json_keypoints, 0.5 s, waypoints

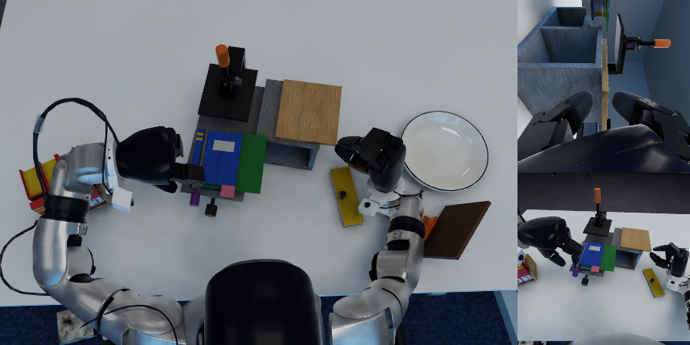R 332 -163 124, 56 83 1, -1 0 100, 20, tips -12 70 128, -13 98 126, -49 43 59. L 240 120 170, -7 -36 -93, -10 -92 37, 29, tips 8 63 126, 9 100 133, 46 40 57. Camera 1 0 849, 36 -1 -93, -2 -100 0
{"right": {"points": [264.7, -262.0, 123.0, 332.2, -162.5, 104.1, 331.7, -162.6, 143.9], "thumb": [-12.4, 70.3, 128.2], "index": [-12.6, 98.0, 125.6], "middle": [-49.1, 43.1, 59.4]}, "left": {"points": [248.5, 163.3, 281.2, 237.5, 97.2, 178.8, 242.6, 142.3, 160.7], "thumb": [7.5, 63.0, 126.5], "index": [8.8, 99.8, 133.3], "middle": [45.7, 40.0, 57.4]}}

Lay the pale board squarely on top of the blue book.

{"right": {"points": [281.9, -238.4, 124.4, 348.9, -138.7, 101.6, 348.5, -138.6, 147.9], "thumb": [-12.3, 70.9, 128.0], "index": [-12.3, 97.2, 125.4]}, "left": {"points": [248.5, 163.3, 281.3, 237.2, 94.6, 179.8, 242.9, 144.9, 159.7], "thumb": [7.3, 63.8, 126.3], "index": [8.6, 99.2, 133.1]}}
